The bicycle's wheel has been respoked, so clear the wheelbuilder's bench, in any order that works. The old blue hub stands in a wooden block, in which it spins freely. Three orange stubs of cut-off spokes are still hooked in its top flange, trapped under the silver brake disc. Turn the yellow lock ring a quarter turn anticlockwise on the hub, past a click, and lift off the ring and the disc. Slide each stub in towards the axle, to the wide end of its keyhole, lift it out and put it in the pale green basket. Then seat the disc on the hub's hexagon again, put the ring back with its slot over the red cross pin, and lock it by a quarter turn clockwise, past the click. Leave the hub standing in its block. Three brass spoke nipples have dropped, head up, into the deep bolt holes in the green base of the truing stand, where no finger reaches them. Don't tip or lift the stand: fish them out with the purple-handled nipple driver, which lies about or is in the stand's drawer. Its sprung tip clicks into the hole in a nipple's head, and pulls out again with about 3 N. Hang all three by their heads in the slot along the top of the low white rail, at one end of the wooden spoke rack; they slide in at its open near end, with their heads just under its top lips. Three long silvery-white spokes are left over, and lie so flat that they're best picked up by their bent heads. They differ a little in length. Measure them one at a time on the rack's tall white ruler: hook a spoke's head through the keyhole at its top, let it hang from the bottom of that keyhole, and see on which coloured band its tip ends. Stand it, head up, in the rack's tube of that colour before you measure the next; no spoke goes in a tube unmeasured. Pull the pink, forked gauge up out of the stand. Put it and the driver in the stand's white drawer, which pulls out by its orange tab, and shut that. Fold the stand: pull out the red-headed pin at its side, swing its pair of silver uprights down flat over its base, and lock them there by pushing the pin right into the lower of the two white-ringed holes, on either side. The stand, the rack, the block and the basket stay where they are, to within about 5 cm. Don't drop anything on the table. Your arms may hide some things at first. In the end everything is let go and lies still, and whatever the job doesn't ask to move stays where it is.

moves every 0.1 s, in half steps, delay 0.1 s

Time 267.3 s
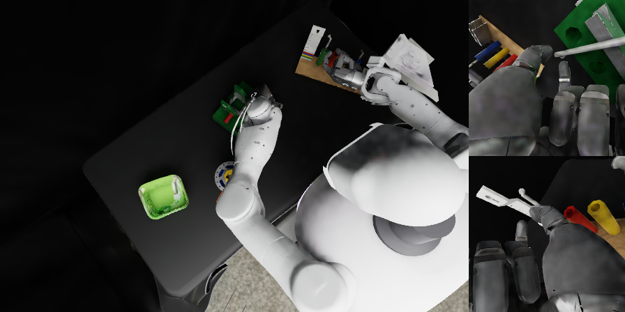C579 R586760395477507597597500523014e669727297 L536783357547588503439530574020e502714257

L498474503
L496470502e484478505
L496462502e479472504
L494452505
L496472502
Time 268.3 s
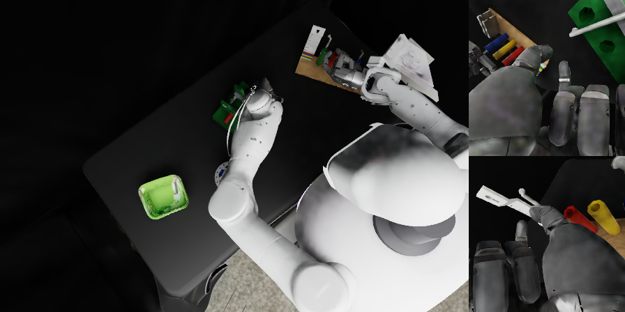C579 R586760395477507597597500523014e669727297 L536772358547588503439530574020e498709258

hold
hold
L500494503503504502500e496494502
L502478511510512510500e490476507
L501458518521522518500e483454512
L500446520528534526500e478434516
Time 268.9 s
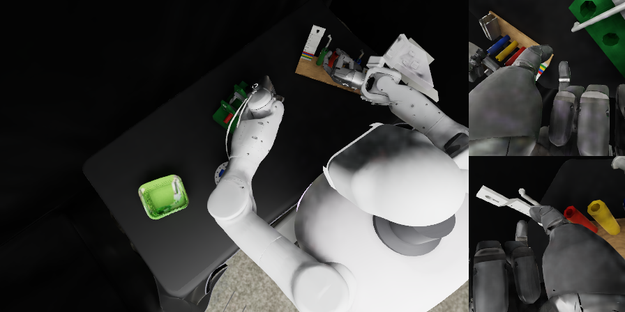C579 R586760395477507597597500523014e669727297 L537768360541591506445519581020e496702259

L494444515529542532500e477418518
L486446505528546536500e478406513
L473450492524548538500e480398507
L458458479518548539500e484394501
L445466466512544537500e488398493
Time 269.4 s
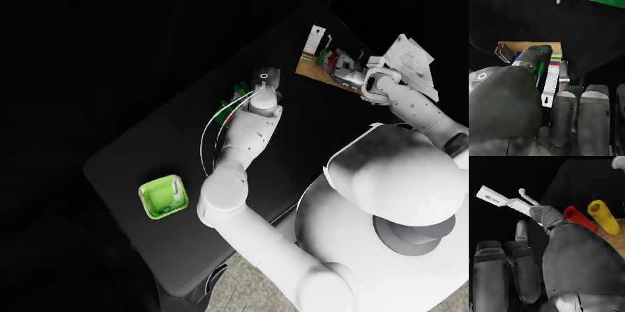C579 R586760395477507597597500523014e669727297 L531756358514598516486486598020e491680261

L437470460507538530500e492408487
L437476460504530525500e496422485
L448480469502522521500e500442487
L469486482500512513500e502466491
L488494493e501488496
